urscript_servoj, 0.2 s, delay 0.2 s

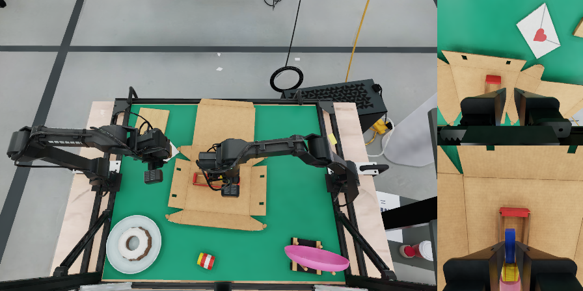R joints 0 131 114 -75 -1 3, -2 -31 78, -1 -4 -100, -100 5 1, 11. L joints 6 64 50 -52 -5 1, 37 214 145, 11 -38 -92, 99 11 8, 11. Camera -284 9 1012, 40 1 -91, 1 -100 -1
servoj([-0.0006, 2.2874, 1.9844, -1.3126, -0.0150, 0.0519]) # right
rq_move(220) # right
servoj([0.1015, 1.1241, 0.8650, -0.9082, -0.0831, 0.0142]) # left
rq_move(219) # left

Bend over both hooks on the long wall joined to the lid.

servoj([0.0199, 2.3013, 1.9807, -1.3055, -0.0131, 0.1075]) # right
rq_move(255) # right
servoj([0.0805, 1.1120, 0.8574, -0.9823, -0.0541, 0.0379]) # left
rq_move(222) # left
